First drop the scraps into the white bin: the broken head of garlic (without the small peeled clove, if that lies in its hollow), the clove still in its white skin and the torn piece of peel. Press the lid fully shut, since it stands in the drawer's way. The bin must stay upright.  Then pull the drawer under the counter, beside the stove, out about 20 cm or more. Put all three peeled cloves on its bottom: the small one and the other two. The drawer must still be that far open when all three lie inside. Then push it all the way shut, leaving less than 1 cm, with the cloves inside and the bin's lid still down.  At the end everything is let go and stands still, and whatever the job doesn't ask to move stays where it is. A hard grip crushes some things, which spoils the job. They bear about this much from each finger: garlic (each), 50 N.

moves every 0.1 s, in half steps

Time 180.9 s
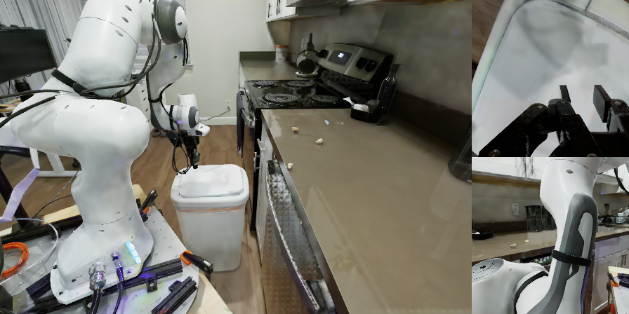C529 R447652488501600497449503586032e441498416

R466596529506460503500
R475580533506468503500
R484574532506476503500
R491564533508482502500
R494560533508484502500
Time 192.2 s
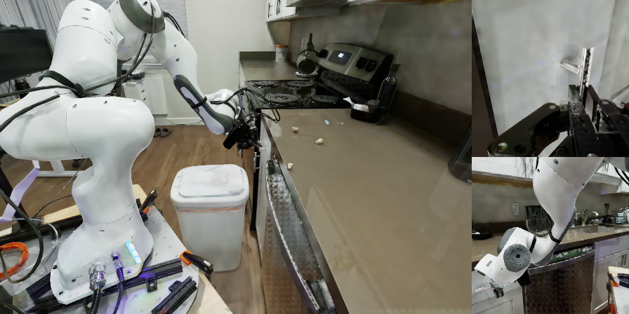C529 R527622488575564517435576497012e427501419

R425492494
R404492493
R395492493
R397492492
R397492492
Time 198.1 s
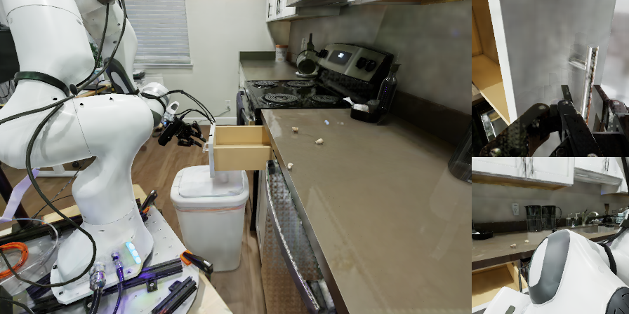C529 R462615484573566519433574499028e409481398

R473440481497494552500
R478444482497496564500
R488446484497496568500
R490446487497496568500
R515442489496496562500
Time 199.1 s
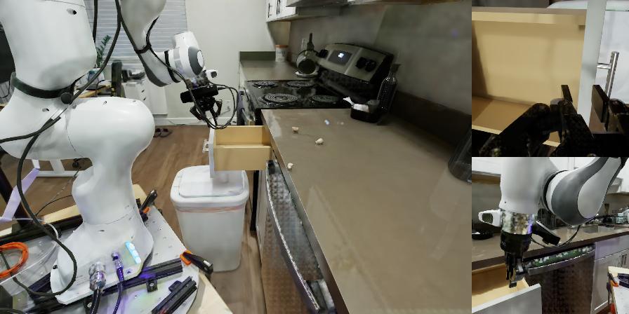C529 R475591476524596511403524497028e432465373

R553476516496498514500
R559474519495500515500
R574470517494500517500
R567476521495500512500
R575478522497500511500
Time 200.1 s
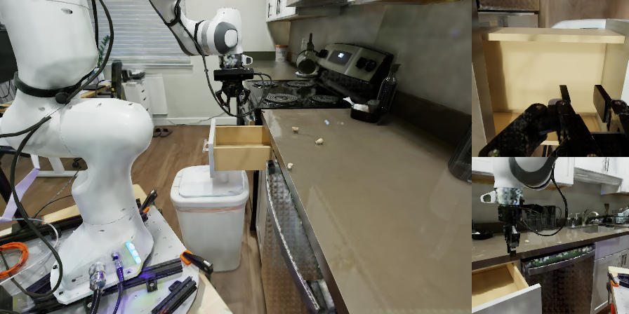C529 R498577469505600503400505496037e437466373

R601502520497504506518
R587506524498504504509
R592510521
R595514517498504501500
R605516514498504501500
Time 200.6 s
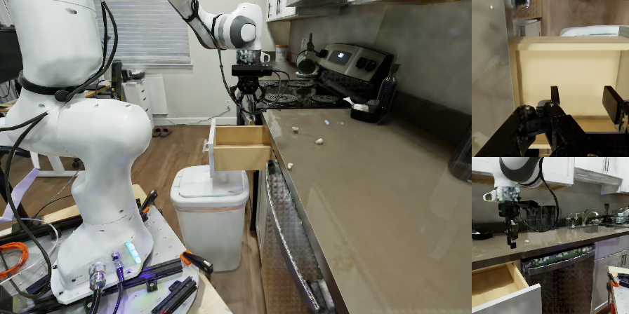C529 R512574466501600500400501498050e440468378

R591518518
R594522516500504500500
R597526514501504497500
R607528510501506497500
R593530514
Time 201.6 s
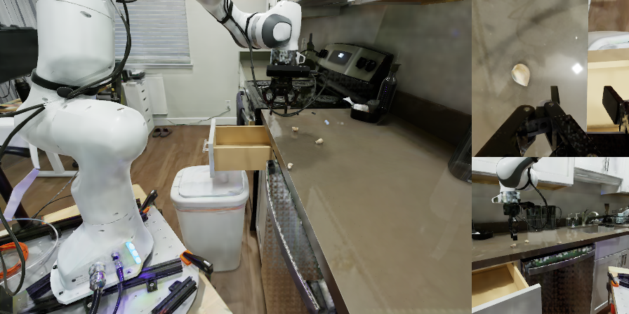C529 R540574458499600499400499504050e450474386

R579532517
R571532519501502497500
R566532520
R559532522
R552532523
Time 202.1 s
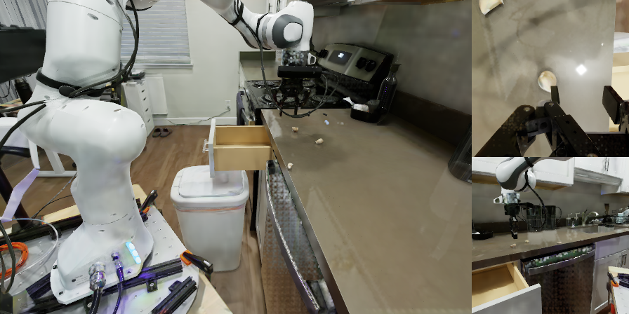C529 R548574455499600499400500506050e454477389

R549532525503502498500
R544532525
R544532525
R543532524
R539532524
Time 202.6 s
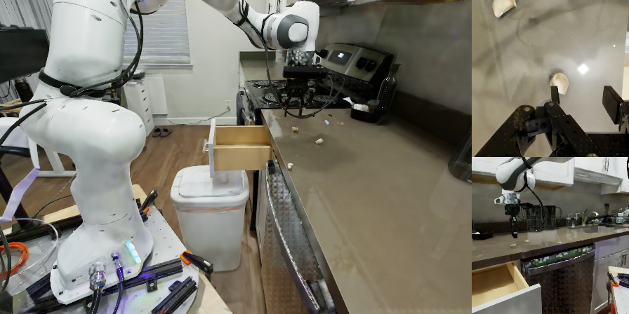C529 R552574455499600499400499507050e456478390

R534532527
R527532528
R524532530
R524532530
R521532529
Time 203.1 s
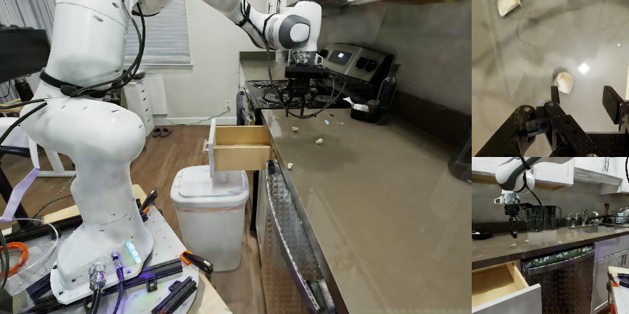C529 R554575455499600500400499507050e457480391

R521532525
R517528518
R515520510
R510510506
R504500502
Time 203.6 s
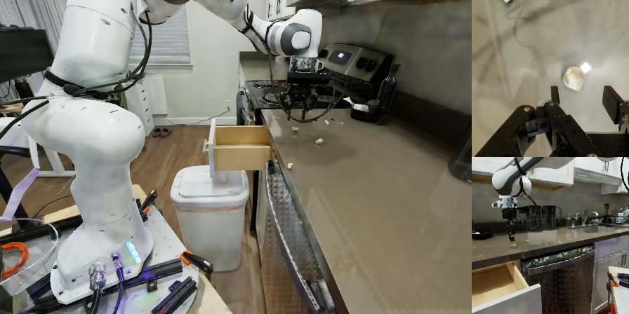C529 R556579458500600500400500506050e459483394

R500494500
R496492498
R494494497
R494496497
R494496497
R494496497
R493498495
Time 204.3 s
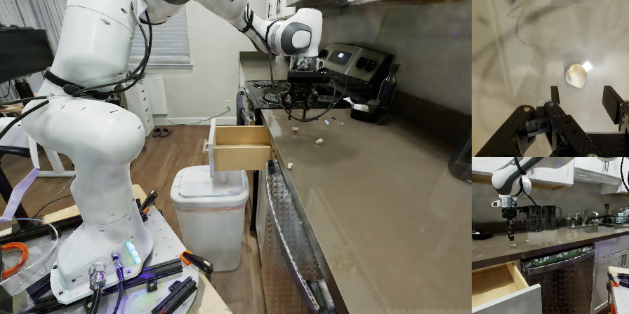C529 R557578458501600500400501506050e459483394

R493500495
R493502495
R494502497
R496502498
hold
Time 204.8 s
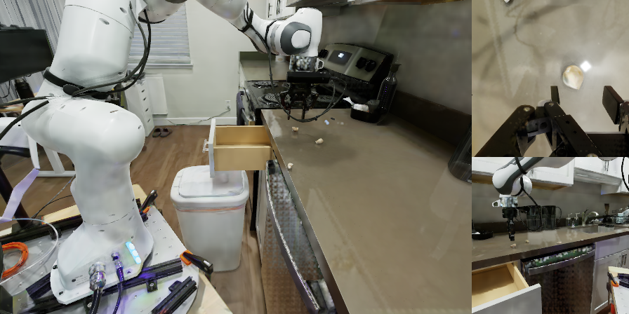C529 R556578458500600501400500507050e459482393

hold
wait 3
R503518498
R506534494497500499500
R505540493
R506544494
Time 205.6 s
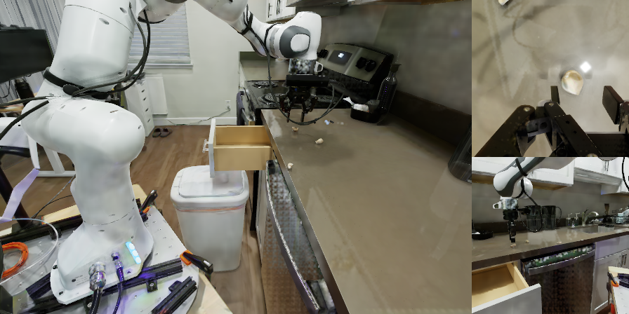C529 R556581457500600500400500507050e459483393

R510542497
R512540500
R512530500
R513528502
R511526503
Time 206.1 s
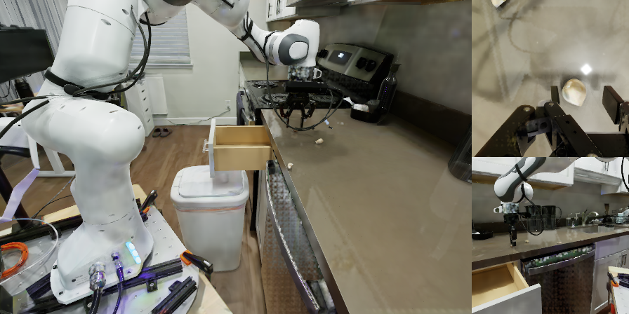C529 R555586456500600499400500507050e459483394

R511526503
R511528503
R511526503
R511522503
R510516506
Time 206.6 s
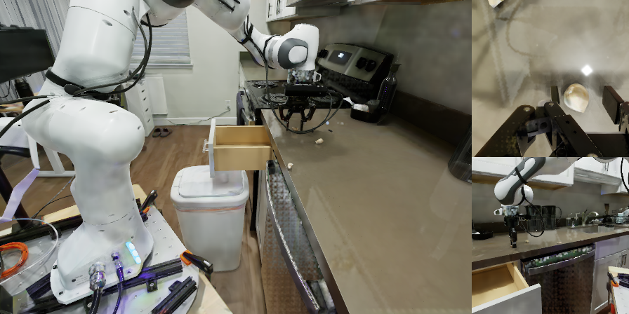C529 R556589456500600499400501506050e460484395

R510512506
R510510506
R509510504500502500489
R509506504500502500489
R507502505500500500492
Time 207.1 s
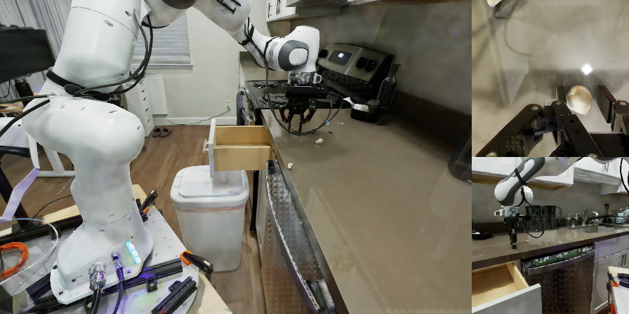C529 R556590456500600500400500507039e460485395

R507502505
R505502504
hold
hold
hold
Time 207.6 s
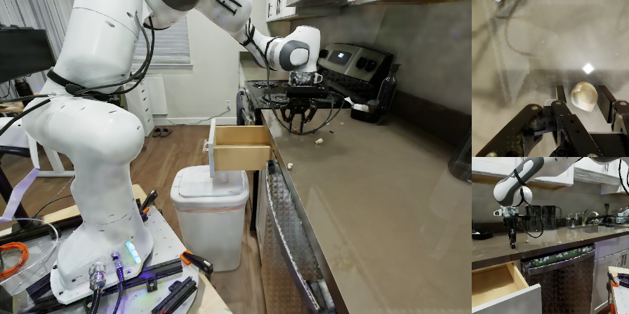C529 R557590457501600500400501507039e461486396

R496502498
R496502498
R496502498498500501461
R496502498498500501461
R495498496498500501465
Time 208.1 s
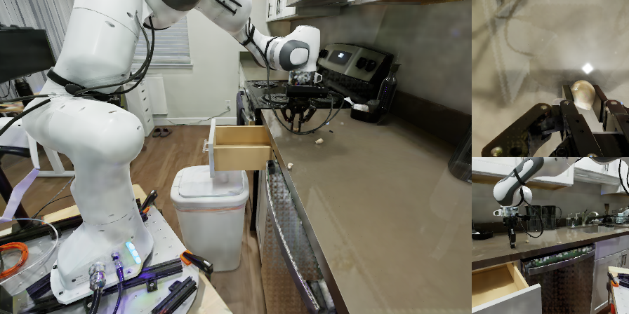C529 R557590458501600500400501507025e461486396

R497500495498500501475
R497500495498500501476
R497500495498500501476
R497500495498500501476
R497500495
R497500495
R497500495
R497500495
R497500495
R497500495
R498500497
R500500496
R500500496
R500500496
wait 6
R488460502
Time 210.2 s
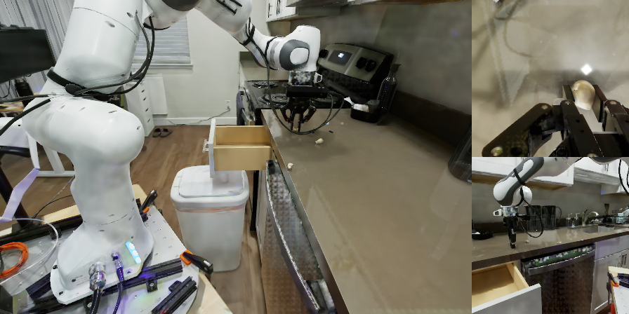C529 R557590457500600499400500506024e461486396

R474418508
R449416524
R427422542505504497490
R410442549505506497490
R399468548503506498490
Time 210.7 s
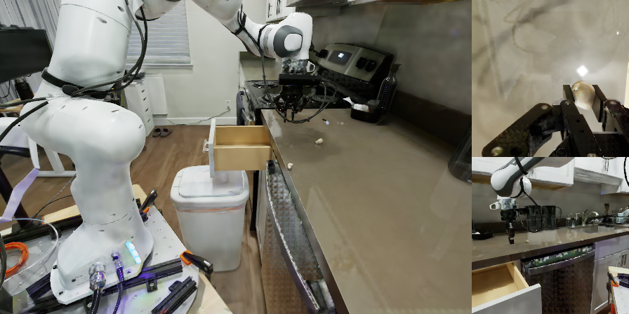C529 R548581461500600497400500505024e456481393

R394482544503506498490
R396486543505504497490
R427486533507504496490
R428484534509506495490
R427484537509506495490
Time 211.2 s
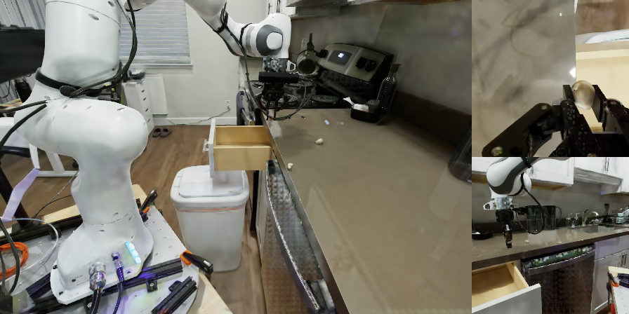C529 R532581466498600495400499505024e450477391

R415484544509506495490
R432484539509504495490
R428488539509504495490
R426492540510506497490
R416496543510506497490
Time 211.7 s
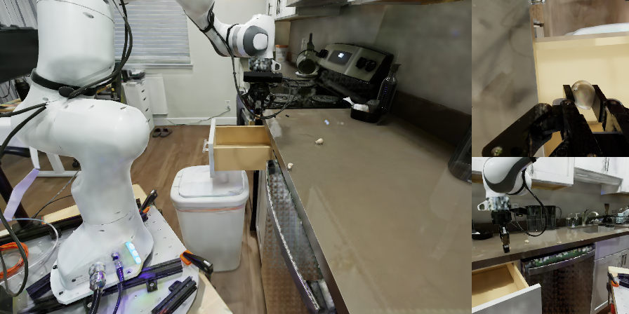C529 R519582471498600495400498505024e445475390

R414512547509506495490
R416526546510506494490
R419536544510506494490
R443554533509506495490
R463566524509506495490
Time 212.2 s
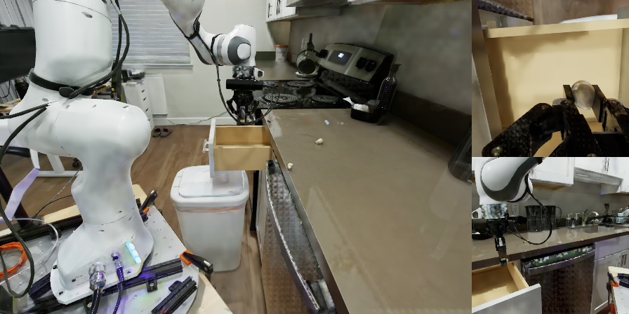C529 R506589477499600496400499505024e442474391

R481578520509506495490
R495588519509506495490
R498592522510506497490
R499594523511508499490
R500564525509506500490
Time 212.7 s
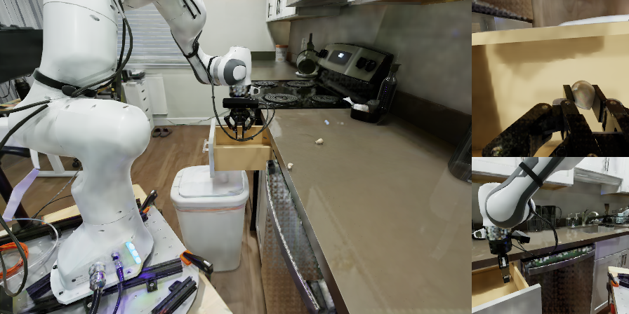C529 R503608476500600495400501505024e443479397

R503564526509506500490
R504566528512504500490
R505570529512504500490
R506558527512502500490
R506552527511502499490
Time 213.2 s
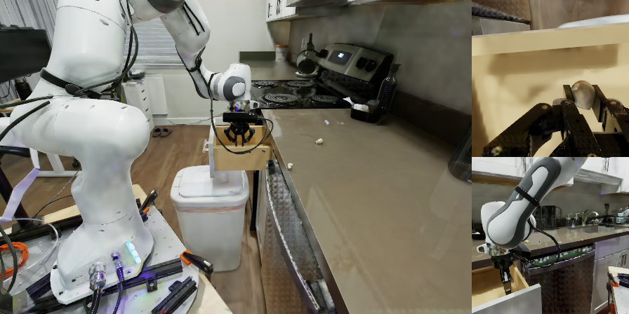C529 R503621475500600494400500506024e445485403

R505544529511502499490
R506536531511502499490
R506532531512502500490
R509524532512502500490
R509518532511502499490
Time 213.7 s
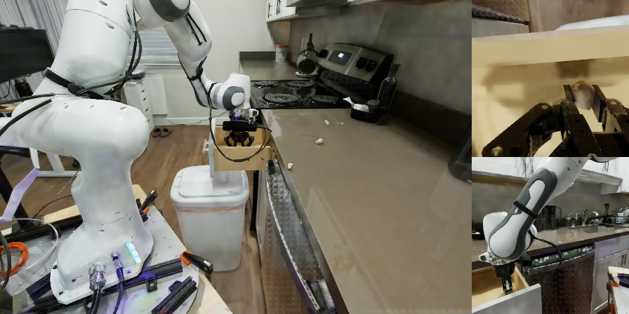C529 R502629475500600494400500506024e447488406

R510514534511502499490
R508514534512502498490
R508514534512504498490
R509514532511504499490
R509508532511504499490
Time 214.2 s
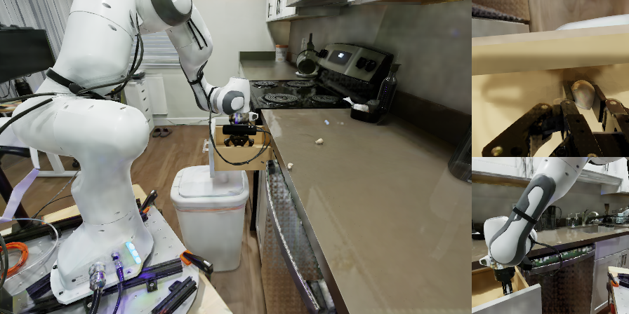C529 R502632475500600495400500506024e447490408

R509502532511502499490
R510496534512502500490
R509494532512502500490
R509494532512502500490
R508494530511504499490
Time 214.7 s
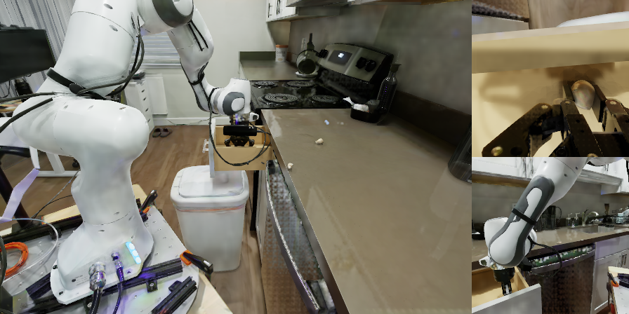C529 R503633476500600496400500506024e448491408

R506494527509502500490
R503498517
R500500509
hold
hold
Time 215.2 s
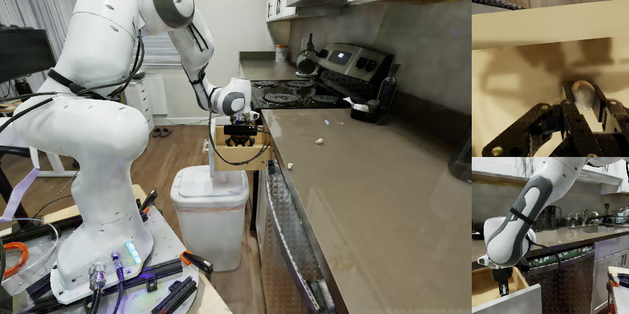C529 R504633479500600500400500507024e448491408

hold
hold
hold
R500498500499500498516
R500498500499500498516
R500498500499500498516
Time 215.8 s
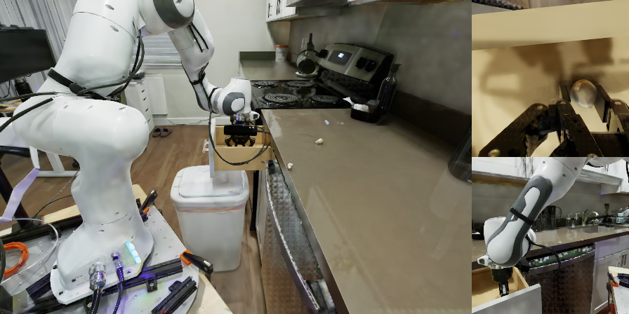C529 R504633479500600500400500507036e448491408

R499498498499500498509
hold
hold
hold
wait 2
R502498496
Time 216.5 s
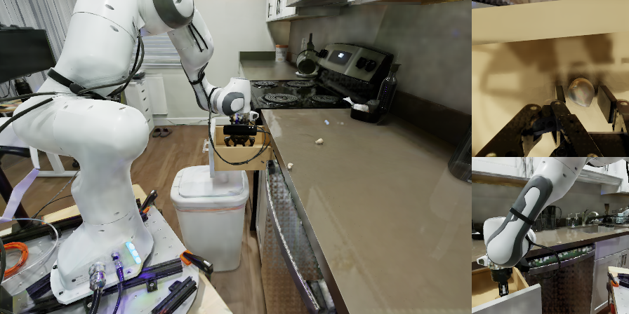C529 R503633480500600500400500506040e448491408

R504498495
R502452496
R501404497
R496358498
R489328493
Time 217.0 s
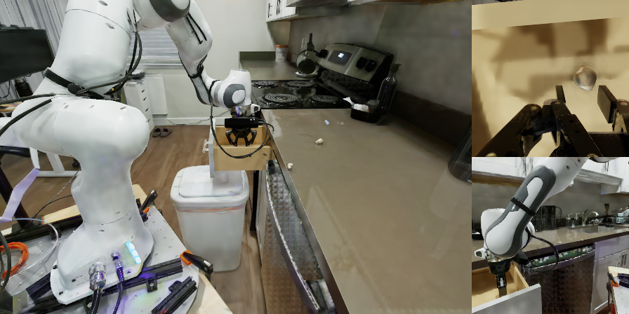C529 R506622481503600500400503506040e446487405

R484318488499506505500
R481320483499506505500
R484328472497508506500
R488336463497508506500
R504360431496508505500
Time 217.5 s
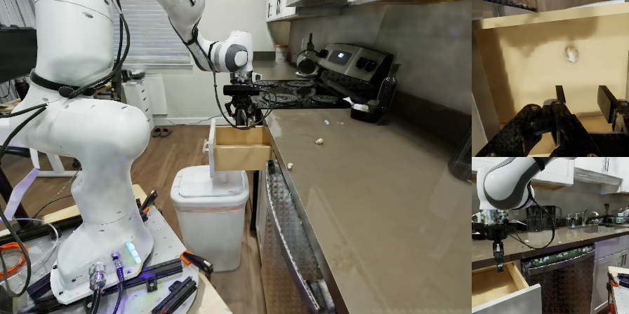C529 R505593480502600501400502508040e443475391

R518380402498508504500
R523422386498506504500
R521454380498506504500
R515476381498504504500
R505488407
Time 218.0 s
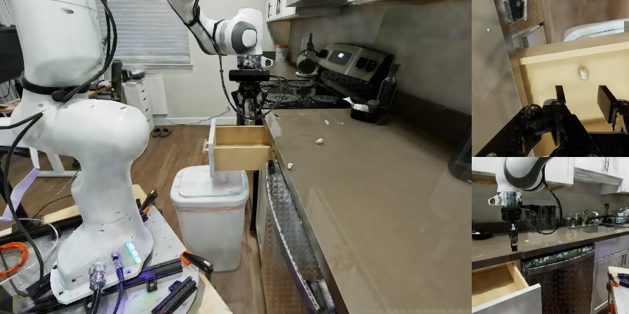C529 R513578462503600500401503514040e441467376

R505494412
R510494412500498504500
R517496405
R515494420
R516492419
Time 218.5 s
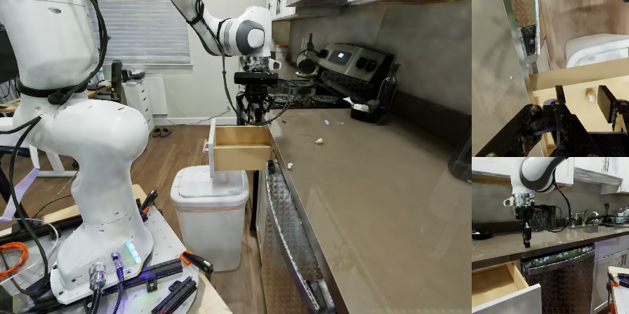C529 R517578448501600498401501516040e441465368

R517492417
R522494409503498501500
R516494424
R518494423
R519494420
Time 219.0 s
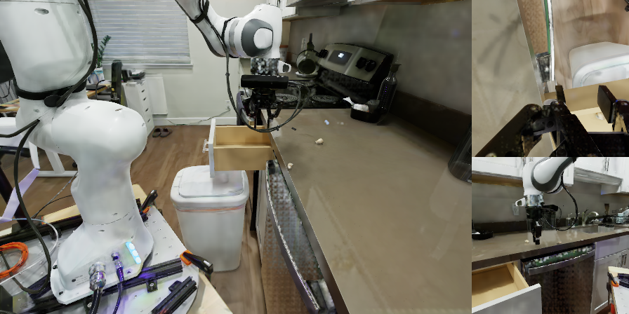C529 R522578433500600497402501517040e441464361

R523494411504496500500
R517494426
R517494426
R518494423504498500500
R524494413
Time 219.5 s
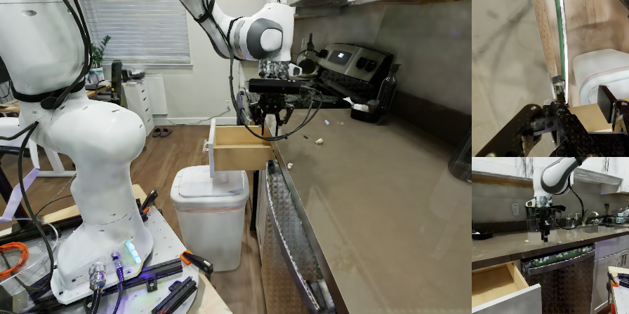C529 R527578419500600497402501518040e440463354

R518494427
R519494425
R521494424504498500500
R524494417
R521494428
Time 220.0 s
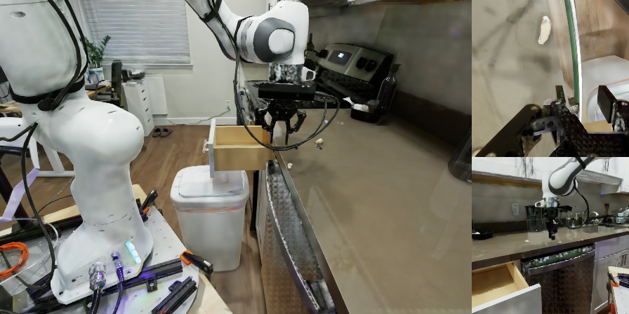C529 R531579406500600498402500520040e439462350

R519494436
R513492446
R512494452
R510494457503496498500
R510494465
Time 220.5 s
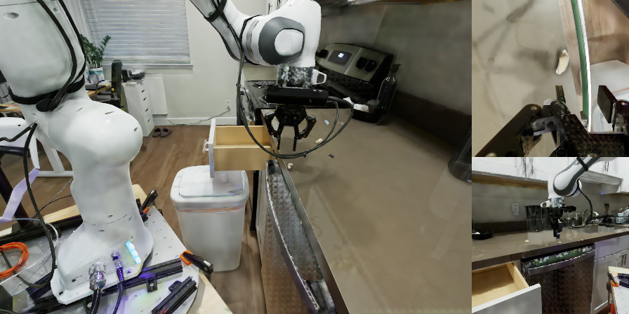C529 R535579395500600498402500520040e439462346

R508494470
R506494474
R505494476
R505494476
R505492476
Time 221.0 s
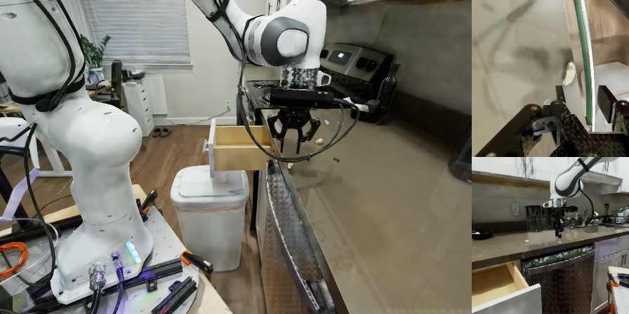C529 R536579391500600498402500521040e438462346

R505492481
R501492486
R500492491
R499494494
R499494494
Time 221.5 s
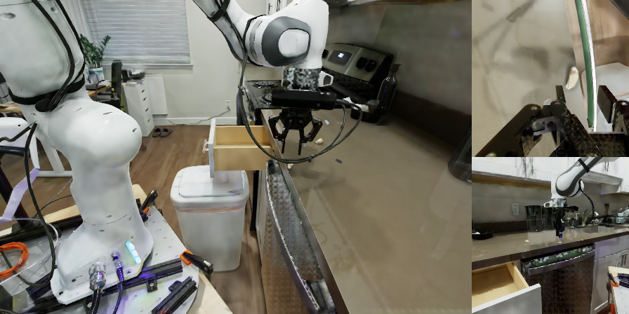C529 R537579390500600498402500520040e438462345

R499494494
R499494494
R498494497
R497496499
hold
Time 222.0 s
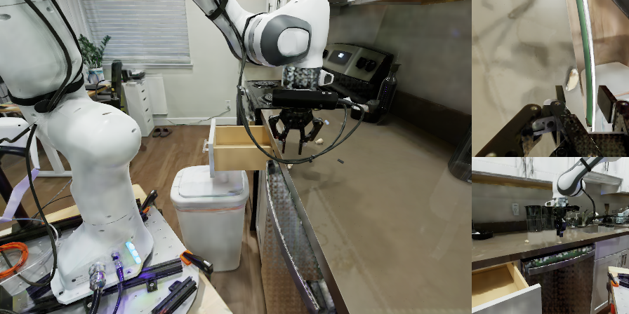C529 R537578389500600500402500519040e437462343

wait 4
R504502500
R504502500
hold
hold
R504522500500508500500
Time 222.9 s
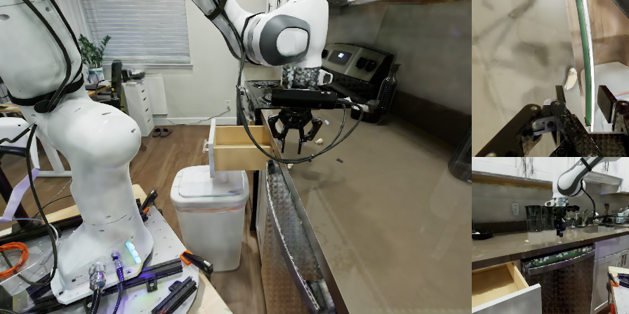C529 R536578389500600500402500518040e437462343

R507538501500514500500
R504546500501516502500
R502548503501514502500
R502542503501512502500
R500536504501510502500
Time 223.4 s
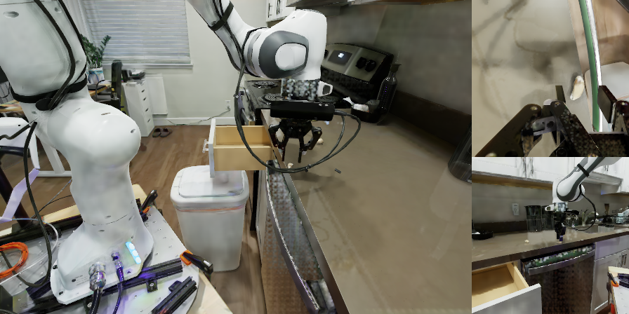C529 R537585388501600499402501522040e440463347

R500524504502508503500
R500520504504508502500
R500518504504506502500
R500520504503506501500
R500522504
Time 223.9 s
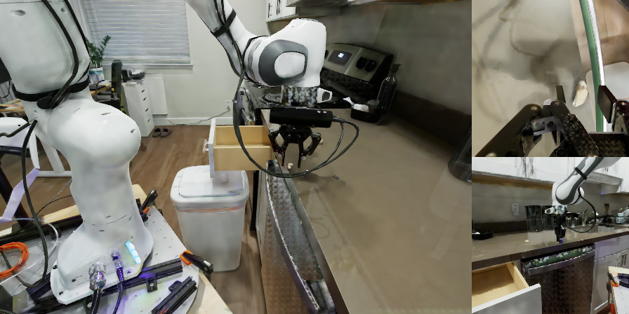C529 R538588388501600498403501524040e442463350

R499520505
R498514504
R499508505
R499504505
R499502505
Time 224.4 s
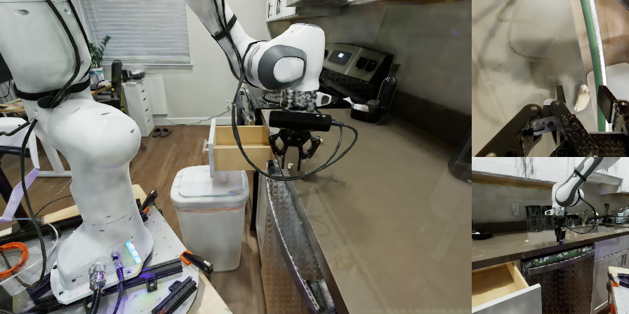C529 R538590388501600498403501525040e442463351

R499502505505502501488
R499502505504502502488
R498502504503500501492
R495502503
R497502502
